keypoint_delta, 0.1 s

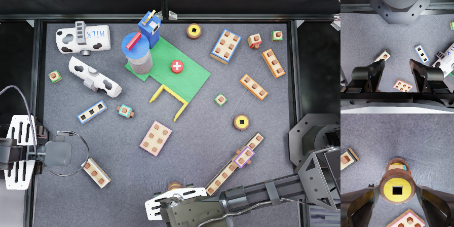R 15 756 -138, 0 100 -1, -97 0 -24, 51. L -313 645 -11, 1 100 0, 1 0 100, 53. Camera 844, 0 99 12, 100 0 0

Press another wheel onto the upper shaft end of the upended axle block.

R503492500456501488534499507 L500500500501500504501500495
